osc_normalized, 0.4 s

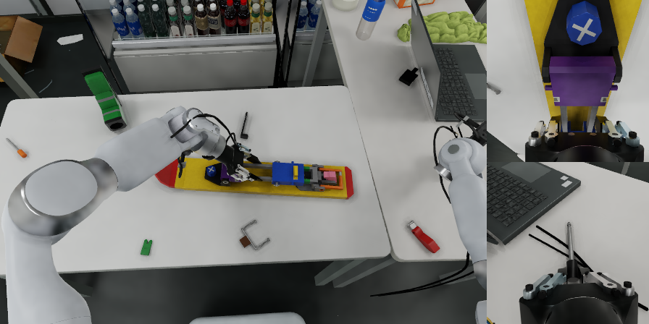R 647 -648 13, 41 -52 -75, -79 -61 0, 16. L 581 -22 48, -6 -71 -71, 100 -9 0, 48. Camera 168 37 896, 47 -1 -88, -3 -100 0

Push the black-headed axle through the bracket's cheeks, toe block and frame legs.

[-0.047, 0.068, 0.246, 0.013, -0.016, 0.034, 0.99, 0.000, 0.000, 0.000, 0.000, 0.000, 0.000, 0.25]
